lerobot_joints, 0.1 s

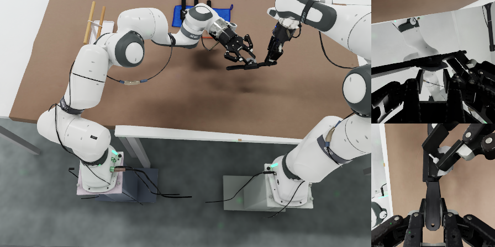R joints 54 -8 -44 -126 11 99 -76, 392 -282 155, -41 20 -89, 91 -4 -42, 24. L joints -22 62 -36 -66 -56 94 -45, 401 -205 152, -75 -66 1, 64 -71 29, 36. Camera -299 25 1114, 37 2 -93, 7 -100 1
{"right_j1.pos": 54.4, "right_j2.pos": -8.4, "right_j3.pos": -43.9, "right_j4.pos": -125.8, "right_j5.pos": 11.0, "right_j6.pos": 99.4, "right_j7.pos": -76.1, "right_grip.pos": 27, "left_j1.pos": -21.6, "left_j2.pos": 61.9, "left_j3.pos": -36.0, "left_j4.pos": -66.3, "left_j5.pos": -56.2, "left_j6.pos": 93.6, "left_j7.pos": -45.4, "left_grip.pos": 41}

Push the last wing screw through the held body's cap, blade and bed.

{"right_j1.pos": 54.4, "right_j2.pos": -8.4, "right_j3.pos": -43.9, "right_j4.pos": -125.8, "right_j5.pos": 11.0, "right_j6.pos": 99.4, "right_j7.pos": -76.1, "right_grip.pos": 0, "left_j1.pos": -18.4, "left_j2.pos": 55.4, "left_j3.pos": -35.3, "left_j4.pos": -68.6, "left_j5.pos": -52.9, "left_j6.pos": 91.4, "left_j7.pos": -46.6, "left_grip.pos": 65}
